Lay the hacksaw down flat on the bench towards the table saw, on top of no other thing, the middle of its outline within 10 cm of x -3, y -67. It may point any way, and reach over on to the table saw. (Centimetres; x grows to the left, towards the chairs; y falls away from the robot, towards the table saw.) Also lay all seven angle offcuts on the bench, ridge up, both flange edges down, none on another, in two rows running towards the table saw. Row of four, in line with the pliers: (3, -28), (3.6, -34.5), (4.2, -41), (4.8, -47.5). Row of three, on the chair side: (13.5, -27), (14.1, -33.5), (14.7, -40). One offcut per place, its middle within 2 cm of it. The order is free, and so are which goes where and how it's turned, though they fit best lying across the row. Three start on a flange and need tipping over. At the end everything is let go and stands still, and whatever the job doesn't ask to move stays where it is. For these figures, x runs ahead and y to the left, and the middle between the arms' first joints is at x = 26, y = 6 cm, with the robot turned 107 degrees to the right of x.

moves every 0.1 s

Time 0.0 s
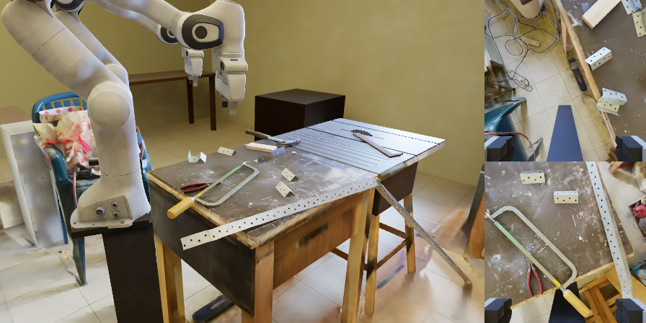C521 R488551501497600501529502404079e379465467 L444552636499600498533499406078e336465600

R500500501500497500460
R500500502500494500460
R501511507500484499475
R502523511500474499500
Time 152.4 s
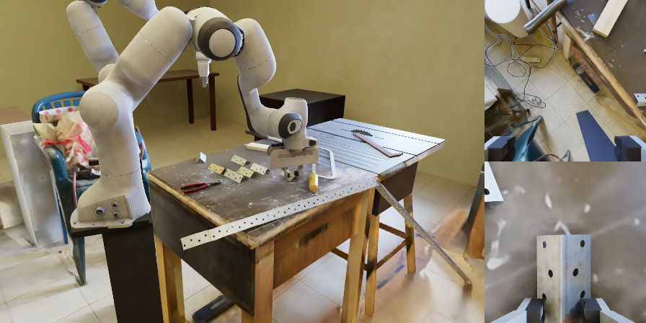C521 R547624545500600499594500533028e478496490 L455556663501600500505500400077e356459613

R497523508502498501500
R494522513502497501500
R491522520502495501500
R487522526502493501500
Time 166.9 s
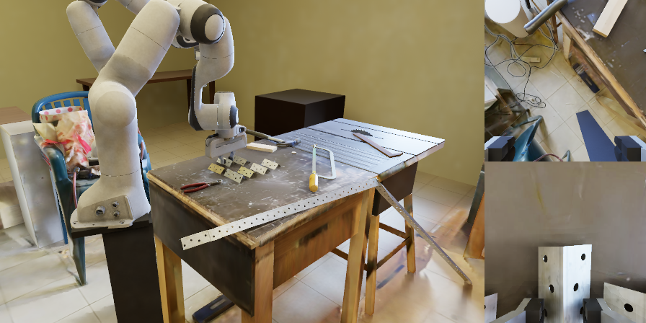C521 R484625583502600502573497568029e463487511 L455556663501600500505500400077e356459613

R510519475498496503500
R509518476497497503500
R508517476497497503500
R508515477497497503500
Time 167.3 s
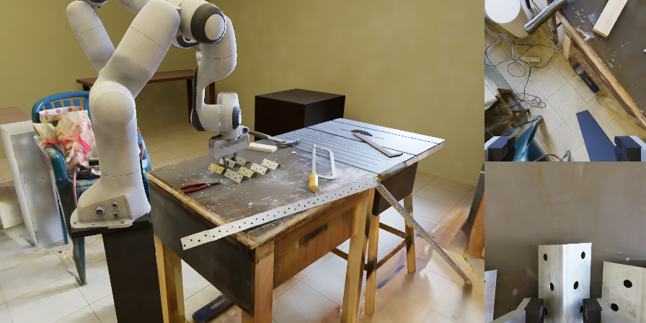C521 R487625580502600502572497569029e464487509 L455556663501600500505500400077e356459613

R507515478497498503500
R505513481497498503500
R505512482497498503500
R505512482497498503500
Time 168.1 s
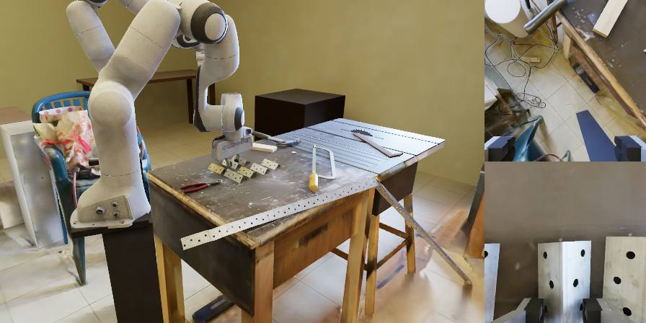C521 R490625576501600502572498570029e465486506 L455556663501600500505500400077e356459613

R500511489498498502500
R500511489498498502500
R500511489498498502500
R500500500500500500500
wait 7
R500493500
R500485500
R500465500
R500448499
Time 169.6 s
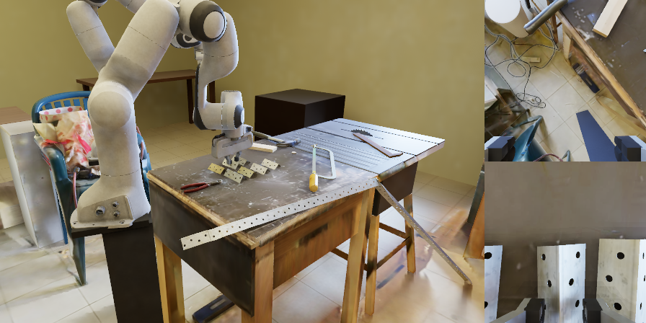C521 R490621577501600503572497569029e463484504 L455556663501600500505500400077e356459613

R502440495
R504439491
R513440482498499500540
R522440476498499501540
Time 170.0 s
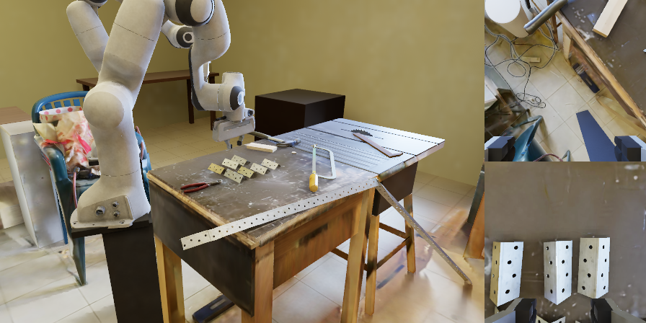C521 R493603576502600503572497569052e455475497 L455556663501600500505500400077e356459613

R533435470498499502537
R540429467498499502516
R538434470498499501505
R534439475
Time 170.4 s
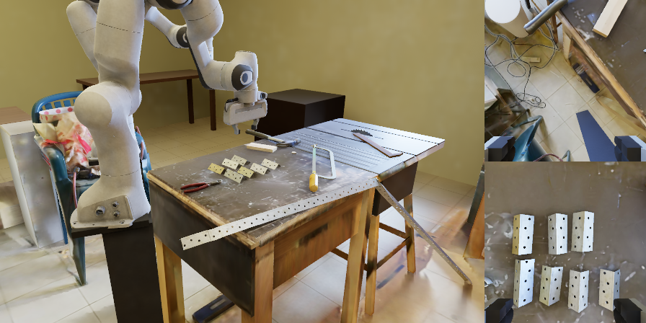C521 R504585567501600501573499569076e444467490 L455556663501600500505500400077e356459613

R520458487
R509475495
R501488501
R499495504501498503500
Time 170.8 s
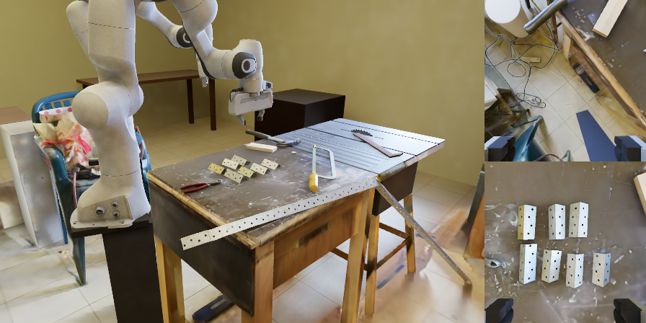C521 R508577564503600499573499569076e438464489 L455556663501600500505500400077e356459613

R499497503501499503500
R500497503501499503500
R500496503501499503500
R501496504
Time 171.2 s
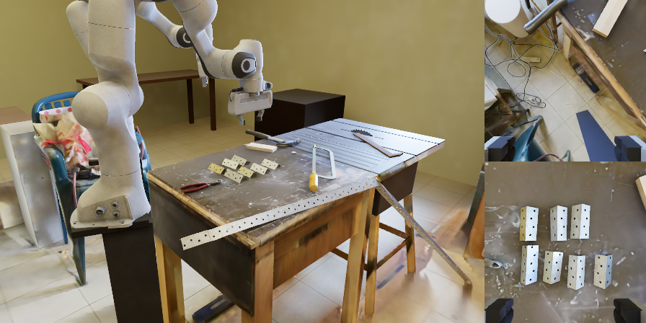C521 R507577564501600499572500569076e438464489 L455556663501600500505500400077e356459613

R502497503
R502498503
hold
hold
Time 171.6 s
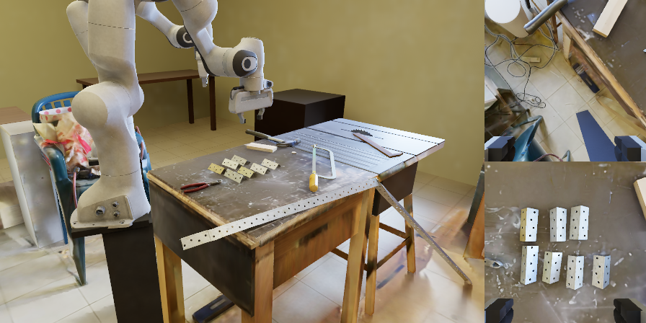C521 R508576564500600499572500570076e438464489 L455556663501600500505500400077e356459613

R500502501
R500502501
R500502501
R500502501
R500502501
R500502501
R500502501
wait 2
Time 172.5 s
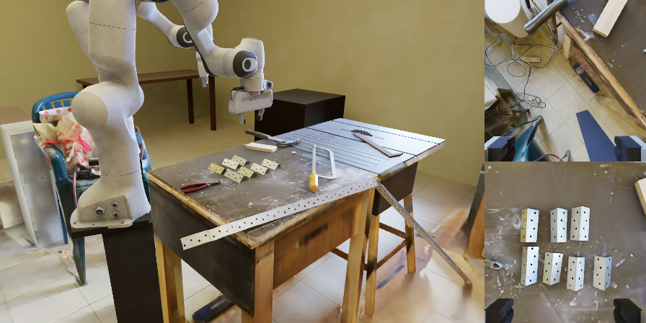C521 R508576564500600500572501570076e438464489 L455556663501600500505500400077e356459613

hold
hold
hold
hold
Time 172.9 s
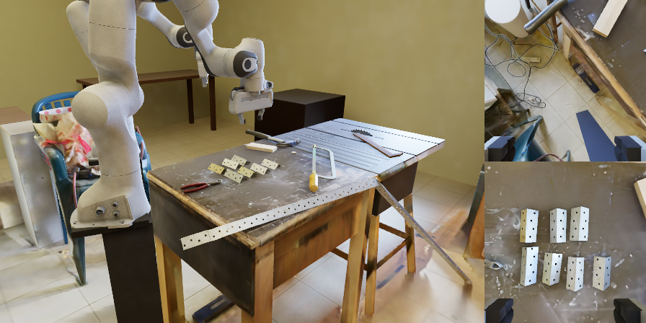C521 R508576564499600500572501569076e439464489 L455556663501600500505500400077e356459613

hold
hold
hold
hold
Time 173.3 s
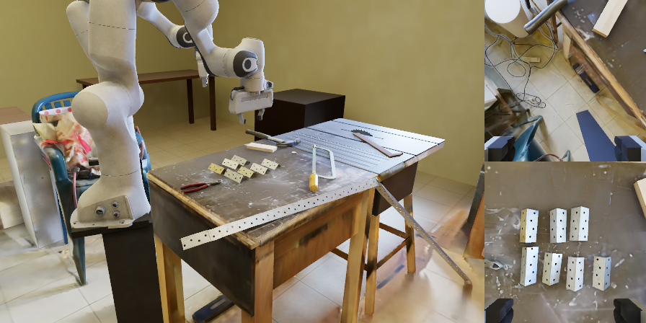C521 R508576564499600500572501569076e439464489 L455556663501600500505500400077e356459613

hold
hold
hold
hold
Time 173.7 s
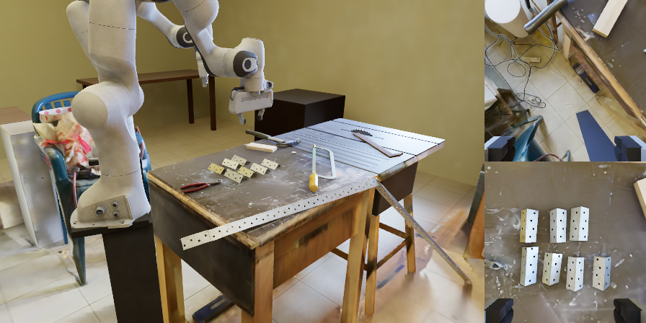C521 R508576564499600500572501569076e439464489 L455556663501600500505500400077e356459613

done
